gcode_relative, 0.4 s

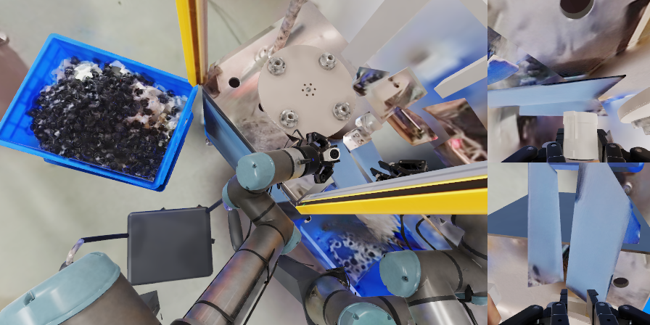R 358 -508 808, 56 8 -83, -43 88 -20, 25. L 430 -413 769, 6 -88 -46, 98 -3 18, 37. Camera 349 -40 1422, 17 -17 -97, -24 -96 13

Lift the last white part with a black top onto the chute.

T1 G91 G1 X0.0 Y0.0 Z0.0 A0.0 B0.0 C0.0 S24.9
T2 G91 G1 X-4.7 Y-23.7 Z-13.9 A0.0 B0.0 C0.0 S0.0
